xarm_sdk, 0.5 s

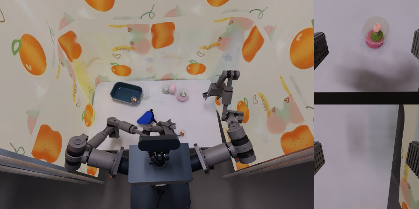R 465 -419 101, 2 -1 -100, -2 -100 1, 81. L 227 -138 99, 20 -61 -76, -95 -31 0, 81. Camera -178 7 1304, 46 -1 -89, -4 -100 -1
right.set_servo_cartesian([465.3, -418.5, 100.7, 179.4, -1.3, -1.2])
right.set_gripper_position(850)
left.set_servo_cartesian([227.0, -138.4, 98.6, 179.8, -40.2, -71.8])
left.set_gripper_position(850)

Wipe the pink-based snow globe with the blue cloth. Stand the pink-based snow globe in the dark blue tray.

right.set_servo_cartesian([461.8, -355.2, 95.3, 178.0, 0.5, -1.5])
left.set_servo_cartesian([227.3, -138.3, 98.4, 179.8, -40.1, -71.8])
